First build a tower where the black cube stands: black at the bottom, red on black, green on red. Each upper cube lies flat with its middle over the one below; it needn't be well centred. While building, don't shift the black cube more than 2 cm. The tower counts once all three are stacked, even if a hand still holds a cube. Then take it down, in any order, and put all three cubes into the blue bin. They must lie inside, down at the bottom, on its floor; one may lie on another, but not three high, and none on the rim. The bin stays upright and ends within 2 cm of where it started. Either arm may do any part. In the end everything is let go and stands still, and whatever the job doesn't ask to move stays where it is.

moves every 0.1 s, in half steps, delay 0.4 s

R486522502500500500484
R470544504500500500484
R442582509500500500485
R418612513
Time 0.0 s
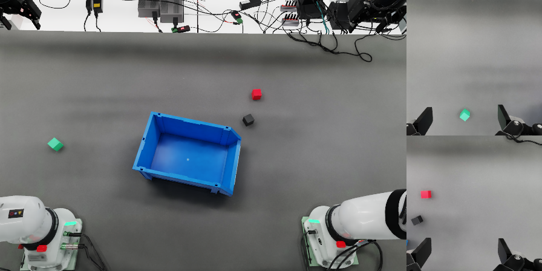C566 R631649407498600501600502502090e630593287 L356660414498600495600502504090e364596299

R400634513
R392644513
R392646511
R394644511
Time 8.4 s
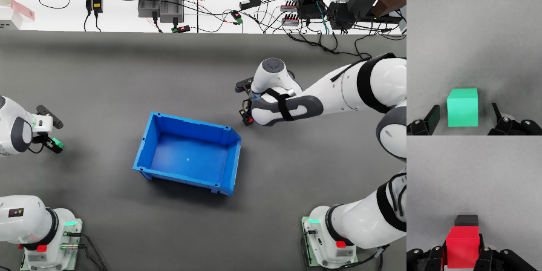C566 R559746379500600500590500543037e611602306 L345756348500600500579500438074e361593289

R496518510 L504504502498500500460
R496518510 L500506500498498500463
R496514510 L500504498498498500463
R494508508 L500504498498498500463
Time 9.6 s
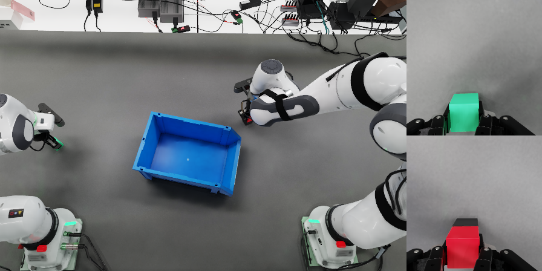C566 R558748381500600500591500542037e610604309 L347755350500600500578501437037e361593290

R502504496498500500537 L500504498
R502502498498500500528 L500504498
R500490504500500500516 L500504498
R498484506 L500504498
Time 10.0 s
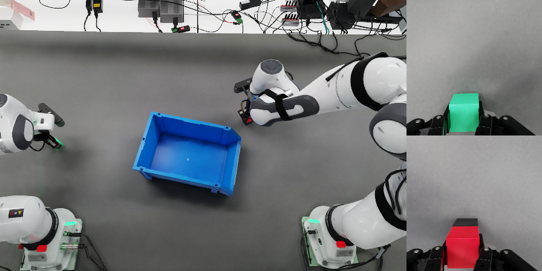C566 R558749381500600500591500542041e610604309 L347755350500600500578501437037e361593290

R500482504 L500504498
R502486500 L500504498
R504488496 L500504498
R504490494 L500504498
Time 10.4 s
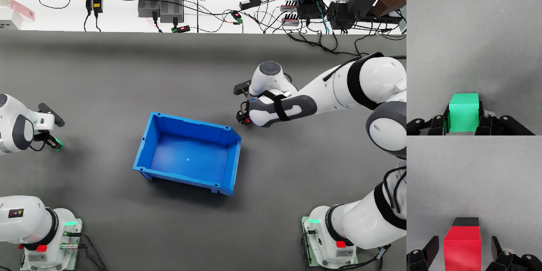C566 R558751380500600499591500542074e610605311 L347755350500600500578500437037e361593290

R504490494 L500504498
R504492494 L500504498
R504496494 L500504498
R502500494 L500504498
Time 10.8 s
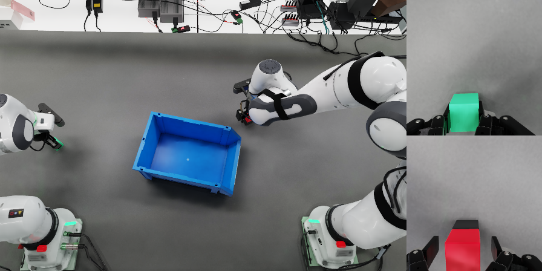C566 R558750381500600499591500542074e610605310 L347755350500600500578500437037e361593290

R502502492 L500504498
R502478494 L500482498
R500454496 L500460498
R508416498 L516442508
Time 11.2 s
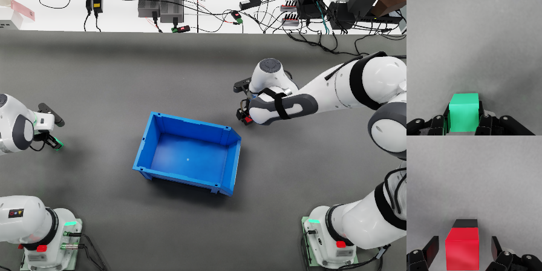C566 R558749381501600499591500542074e610605310 L347755350500600500578500437037e361593290

R516388498 L530422518
R534362496 L566418543504504500490
R550348497 L593420561506506502490
R564346497 L621434577506508502490
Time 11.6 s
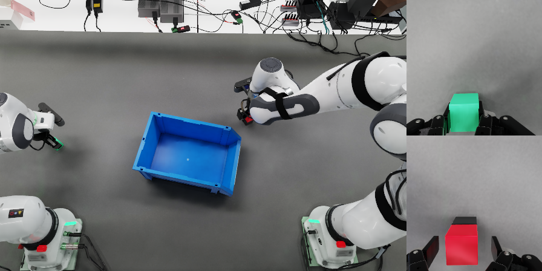C566 R559746381501600499591499542074e611603307 L347755350500600499578499438037e362593289

R570348497 L635450585504508502490
R566364497 L639464591502508502490
R560380499 L637476597502510502490
R548406501 L635490599500510502490
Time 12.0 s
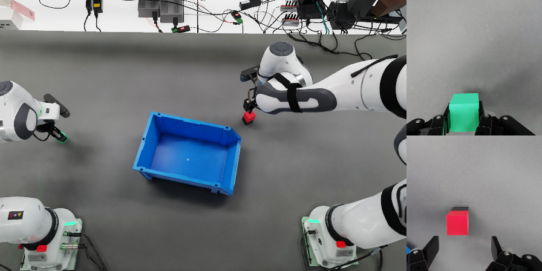C566 R564727382502600499591498542074e616597296 L357748357501600498577498437037e364591285

R536426504 L633498601500512502490
R518456506500498506500 L635502597500514504490
R504480508498498506500 L635500595500514504490
R496494510498500506500 L639498587500516506490
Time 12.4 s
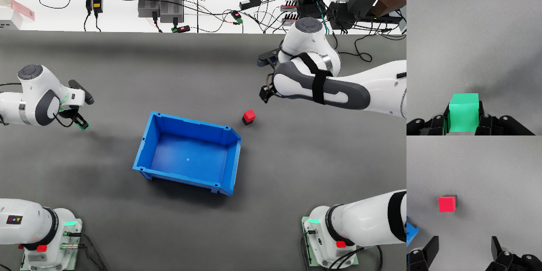C566 R574706381503600500591498542074e622592282 L380742370501600500574499433037e369592288

R494502510498500506500 L641494584502516506490
R492502510498500506500 L645492576502516506490
R492502510498500506500 L647490570504516506490
R494502512 L647488562504516506490
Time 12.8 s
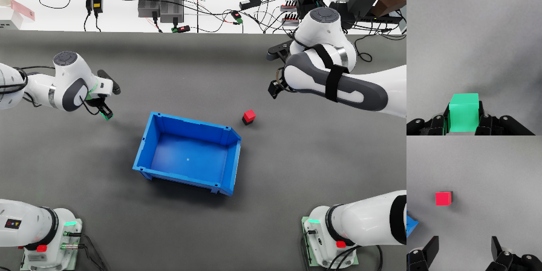C566 R579698381502600501590498543074e624591276 L400743381502600499570498429037e374596298

R496502512 L649488558504516506490
R494502512 L651488550504516506490
R494500510 L652486546506514506490
R492502510 L652488544506512506490
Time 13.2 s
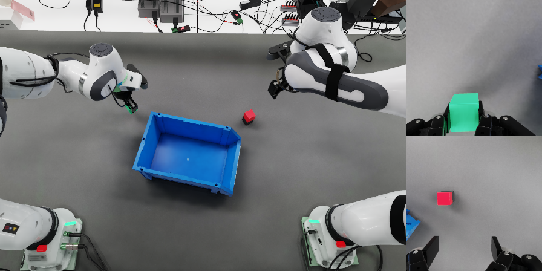C566 R578698380501600500590499543074e624591276 L429744390503600498563497422037e382604309

R494502508 L652488542506510506490
R496504506 L642490542506508506490
R496502502 L634492543506506506490
L618496545508504504490
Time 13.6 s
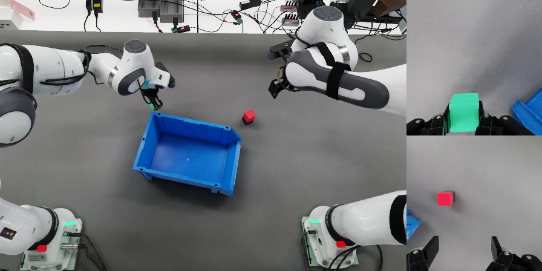C566 R579698381500600500591500543074e624591277 L455744392502600497556496418037e392612316

L606498547508504504490
L581506549508502504490
L564514547508502506490
L534518546508500504490
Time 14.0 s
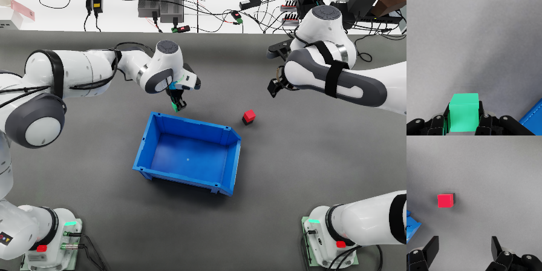C566 R578698382500600499590501543074e624591278 L477745392502600496553496415037e401621320

L514520544510500504490
L496514542510500504490
L488504542510498504490
L488492540512498504490
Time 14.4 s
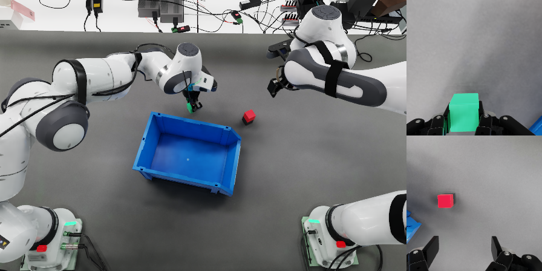C566 R578698382500600499590501543074e624591278 L494750393502600496550495414037e410633323

L486488540512498504490
L486488538512500504490
L486488538512500504490
L486488538510500504490
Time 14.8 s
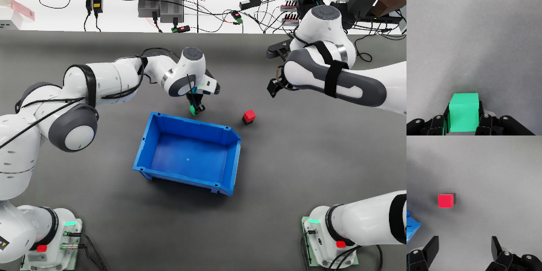C566 R578698382500600499590501543074e624591278 L496755394502600495550495414037e413639324

L486488538510500504490
L486488536510500504490
L484488536510500504490
L486488530510500504490
L490488522506498502490
L494488512
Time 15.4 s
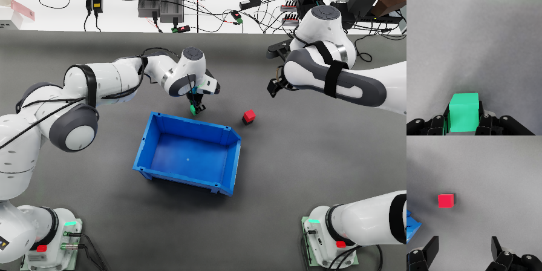C566 R578698382500600499590501543074e624591278 L496755394502600495550495414037e413639325

L498490506
L498492500
L500494496
L500496496
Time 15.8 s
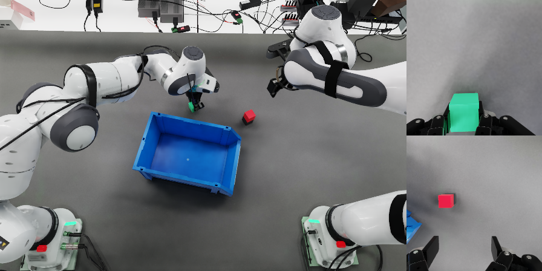C566 R578698382500600499590501543074e624591278 L495755398500600499550499414037e413640325

L500496494
L500496494
L500496494
L500496494
L500496496
L498496496
L498498496
L496498496
L496500496
L496500496
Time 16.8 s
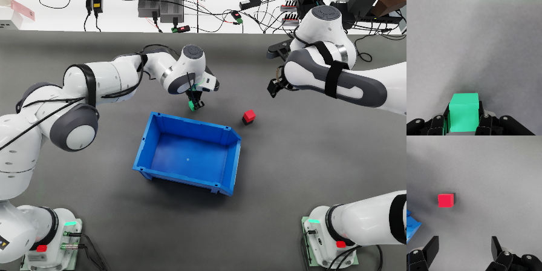C566 R578698382500600499590500543074e624591278 L495754399500600500551500414037e413640325

L496500496
L496500498
hold
hold
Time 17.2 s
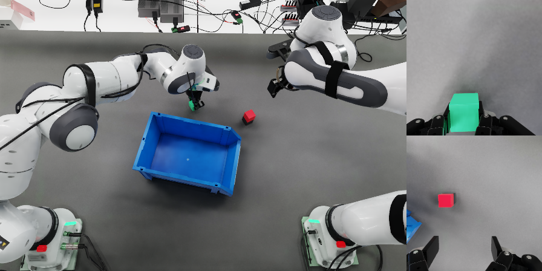C566 R578698382500600500590500543074e624591278 L495754399500600500551500414037e413639325

L498512500
L500522502
L500522502500500500537
L504518504502500498537
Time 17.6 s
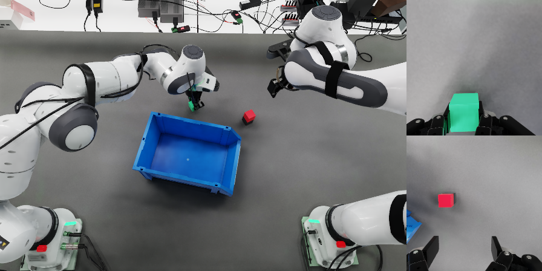C566 R578698382500600500590500543074e624591278 L495754398500600500551500414037e412639325

L506514508502500498537
L506512508502500498529
L506510510502500498517
L506510510502500498505
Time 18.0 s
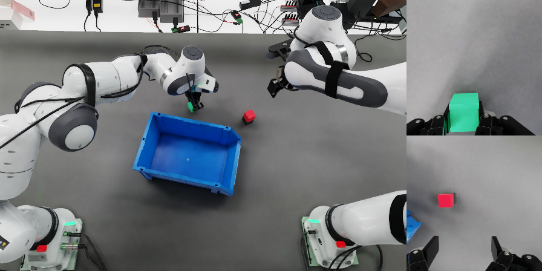C566 R578698382500600500590500543074e624591278 L494755397499600499551500414041e412639325

L506510508
L504512508
L504510506
L504508504
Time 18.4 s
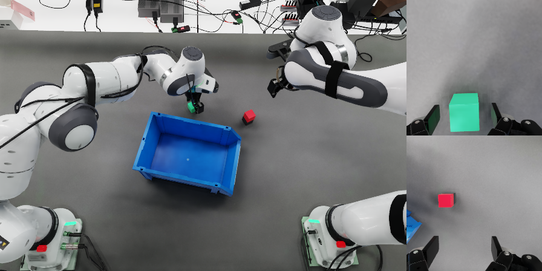C566 R578698382500600500590500543074e624591278 L494755397499600499551499414074e412639325

L504504504
L504500504
L504496506
L504496504
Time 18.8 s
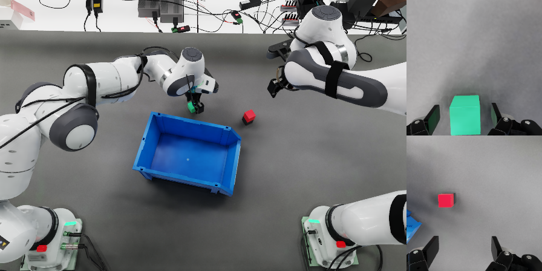C566 R578698382500600500590500543074e624591278 L494756398500600500551500414074e412640325

L502498504
L500478500
L498456498
L480432496
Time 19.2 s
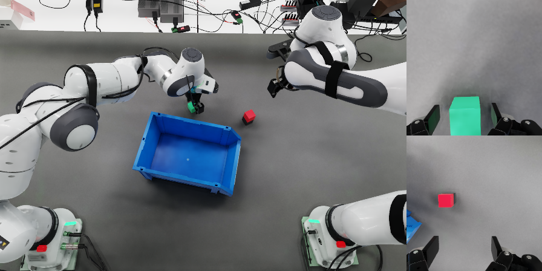C566 R578698382500600500590500543074e624591278 L494757398500600500551500414074e412640325

L458412490
L416394481
L376386471496502504500
L342386458494504504500
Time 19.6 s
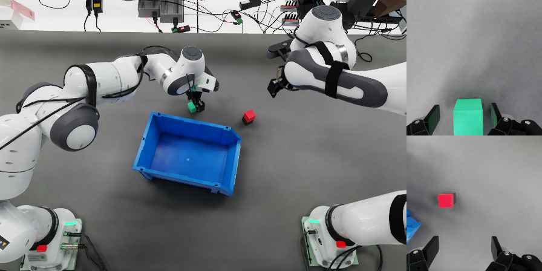C566 R578698382500600500590500543074e624591278 L495755400501600501551500414074e412639325

L323386448492506502500
R474512508 L317392440492506502500
R448526511 L321396436492504500500
R402548523500498500500 L325402432494504498500
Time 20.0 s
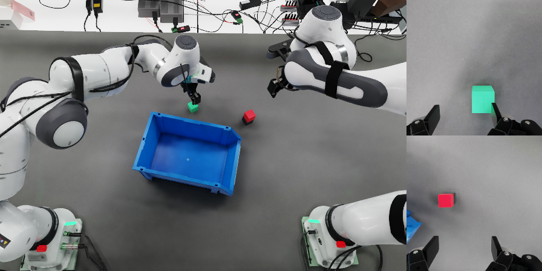C566 R578698382500600500590500543074e624591278 L488742403501600503553502415074e407631323

R366570535 L331406432494504496500
R337586548498494498500 L333410434494504496500
R325594560496492498500 L333412436496504496500
R321598566496492498500 L335412438496504496500
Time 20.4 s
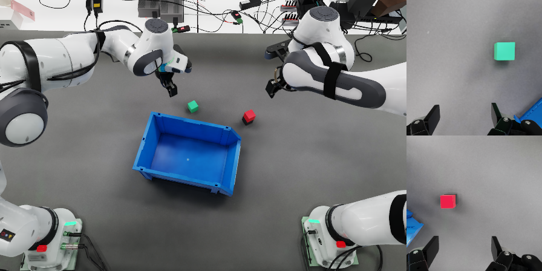C566 R575699381499600500591500542074e623592279 L463727403498600502552503415074e394613316

R321600570496492498500 L335414438494504496500
R323600572498492498500 L347420438494504496500
R321600570498492500500 L359426442494502496500
R321600570498494500500 L387440445496502496500
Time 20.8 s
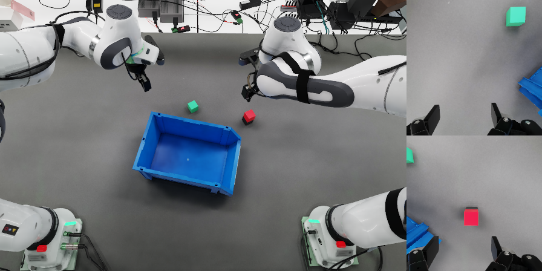C566 R556707382499600501590500544074e618594289 L443716401498600502552503415074e383602306

R323602568498494500500 L411452447496502494500
R337602566 L449470449496504494500
R353602562 L474484454494504494500
R387596557 L492494458494504494500
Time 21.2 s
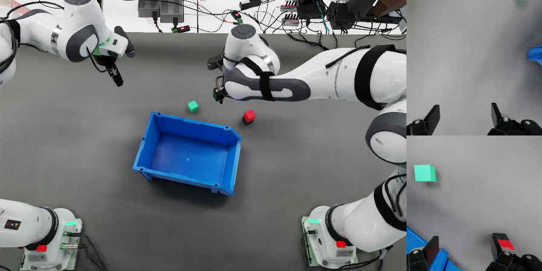C566 R531720388500600500588500548074e606604307 L419704399498600502552503414074e376595294

R417588553 L500498462494504494500
R456562546 L500498464494504492500
R482538538 L502498464494504492500
R500518532 L498496468496502494500
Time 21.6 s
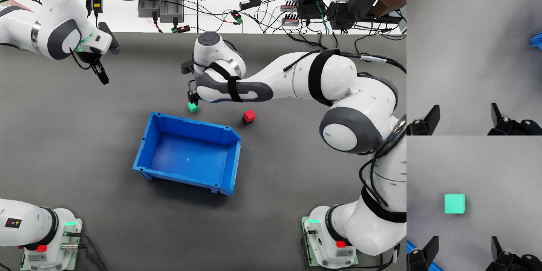C566 R503734393498600499586502551074e590623320 L408698397497600502552504415074e373592287

R508508526 L494494478
R510506520 L494494486
R506510516 L496496494
R500512510
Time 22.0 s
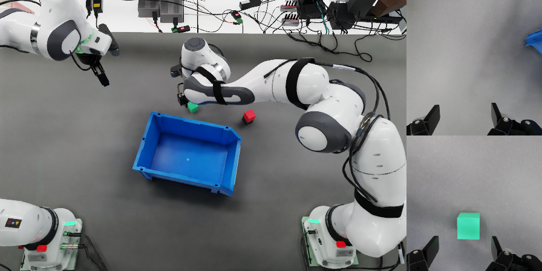C566 R495743396498600498586503551074e583635324 L409698395499600500551500414074e373592286

R498512506 L500502504
R498508502 L502504506
L502504506
R498496498 L502504506
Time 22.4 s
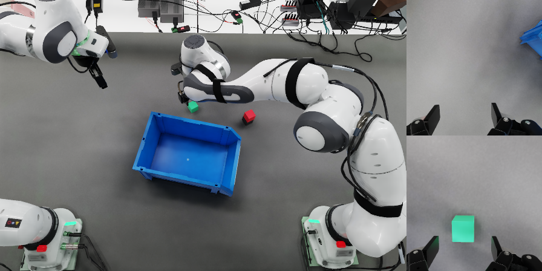C566 R496742398500600499586501550074e583637325 L408697392500600500551500414074e373591283

R500494498 L502504506
R500494498 L502504506
R502496498 L502504506
R504498498 L504504506
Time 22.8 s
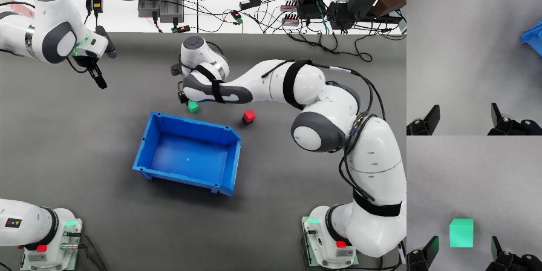C566 R496744399500600499586501550074e582639325 L408697391500600500551500414074e373591283

R504498498 L504502506
R504498498 L504502506
R504498498 L504500506
R504498498 L504500508
R504498498 L504498506
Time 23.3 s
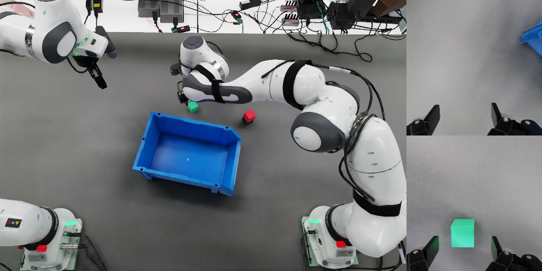C566 R495744399500600499586501550074e582639325 L408697391500600500551500414074e373591283

R504498498 L502498506
R504498498
R504498498
R504498498
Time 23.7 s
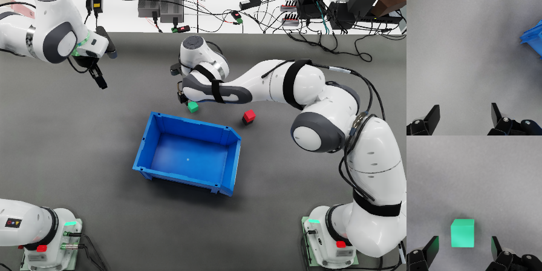C566 R495744399500600499586501550074e582639325 L408698392500600499551499414074e373591283

R504498498
R504498496
R502500496
R498532490
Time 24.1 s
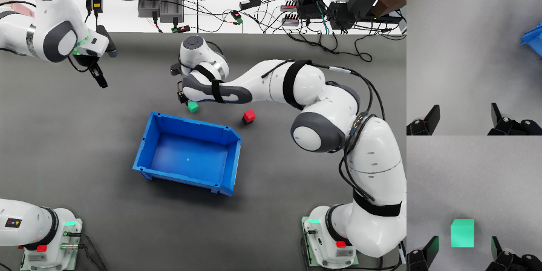C566 R495744399500600499586500550074e582639325 L408698393500600500551500414074e373591284

R492562486500502500500
R490582488
R484594494
R482574502
R482550508
R482526512
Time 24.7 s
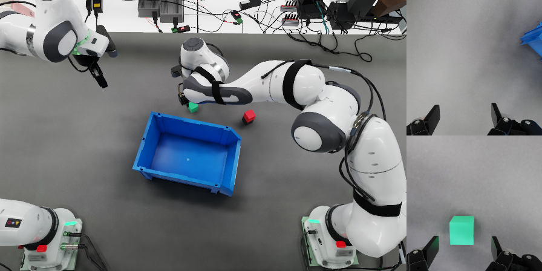C566 R496747397501600498587500550074e582639325 L408698393500600500551500414074e373591284

R482512514
R482506512504500502460
R486508510502500502460
R490508508502500500460
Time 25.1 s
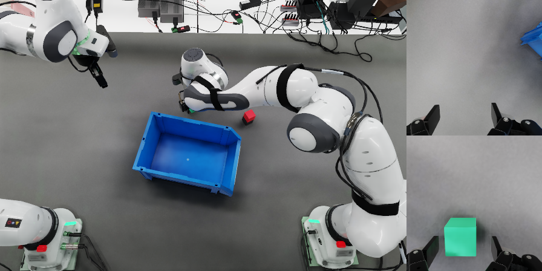C566 R497756396501600498587500550074e581642326 L408698393500600500551500414074e373591284

R494508506500500500460
R498506504500500500461
R502506500500500500463
R504506498500500500463
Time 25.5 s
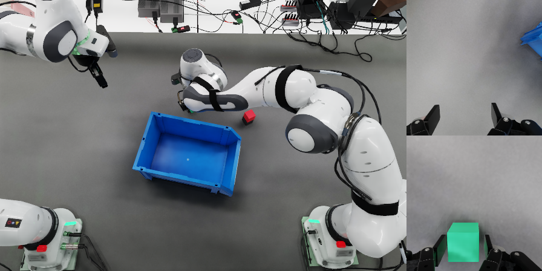C566 R495756396500600499587500550056e580643326 L408698393500600500551500414074e373591284

R504506496500500500463
R504506496
R504506496
R504504496
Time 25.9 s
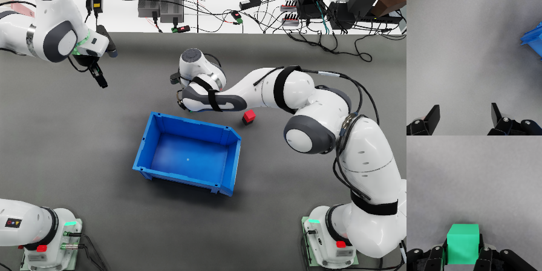C566 R494756398500600500587500550037e579644326 L408698393500600500551500414074e373591284

R504504496
R504480496
R504456496
R520432492
R536410488
R580390475498502498490
R620380461
R659382446496506500490
R679388432496506502490
R689398418496506502490
R689406408494506504490
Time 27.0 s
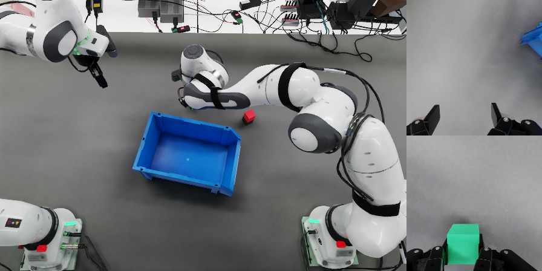C566 R497750398500600501587499549037e582638325 L408698393500600500551500414074e373591284

R685414404494504504490
R681418406494504506490
R665430414496502506490
R649440422498502506490
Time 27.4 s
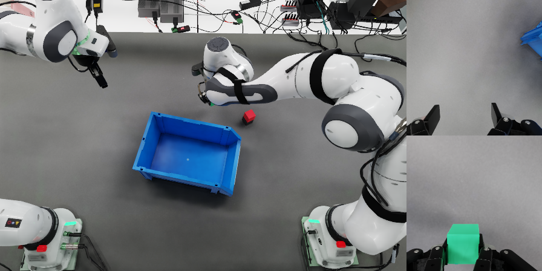C566 R517740396502600502589497546037e593621320 L408698392500600500551499414074e373591284

R613464433498500506490
R583486443498500506490
R546492456498500506490
R522490468498498506490
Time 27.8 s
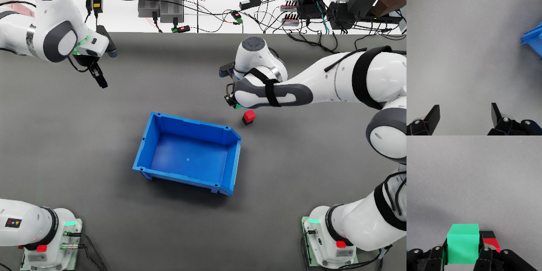C566 R543732388503600500590498543037e607605308 L408698392500600500551499414074e373591284

R506482478498498506490
R502474484498498506490
R500472486500498506490
R500472488500500506490
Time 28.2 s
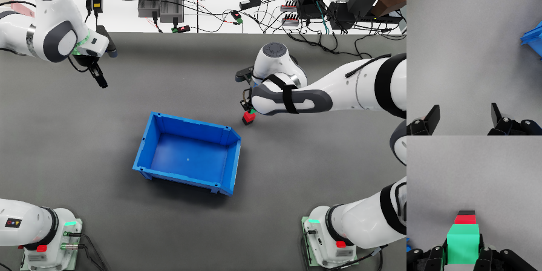C566 R558731381503600500591497542037e614599300 L408698392500600500551499414074e373591284

R502474488
R504480488
R504490490
R502498492
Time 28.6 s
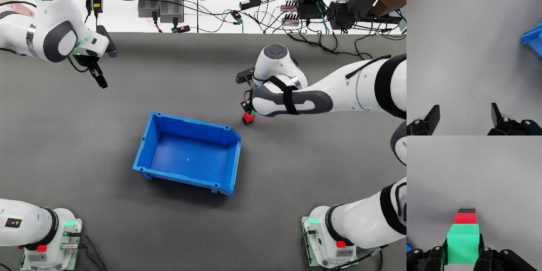C566 R558731381502600500590498543037e614598299 L408698392500600500551499414074e373591284

R500504496
R498506500
R496504504
R496504504
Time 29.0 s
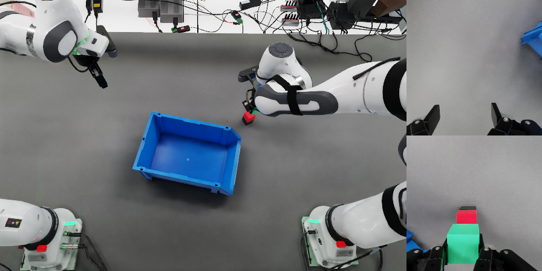C566 R559728379500600501591500542037e615597296 L408698392500600500551499414074e373591284

R496504504
R496504504
R496504504
R496504504
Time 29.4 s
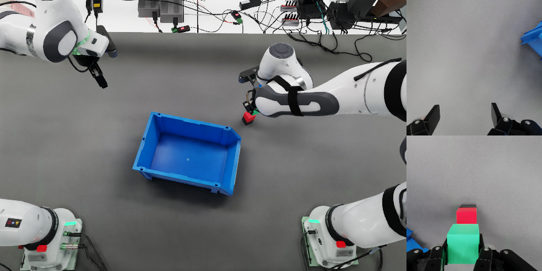C566 R559728379500600500591500542037e615597296 L408698392500600500551499414074e373591284

R496504504
R490518514
R486534524
R484546526
R486556526
R492552520
R500544514
R506530510
R510520508
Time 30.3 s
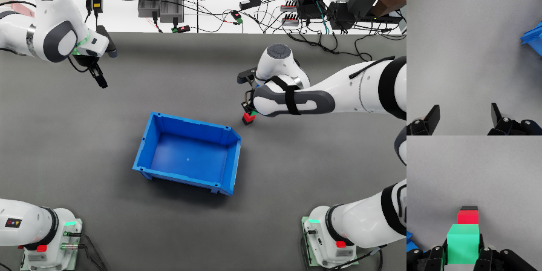C566 R558731379500600499591501542037e614598299 L408698392500600500551500414074e373591284

R512514506506498496490
R514516502504498496490
R514516502504498496490
R514516502504498496490
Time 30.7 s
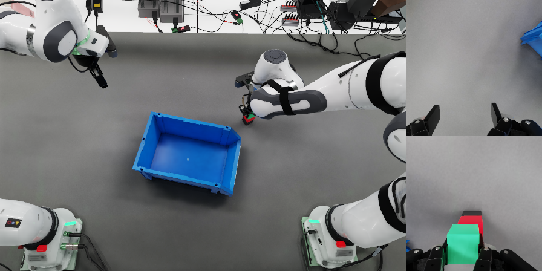C566 R557738380499600497591502542037e613601303 L408698392500600500551500414074e373591284

R514516502504498496490
R514516502504498496490
R514516502
R512516502
R512516500
R512516500
R512514500
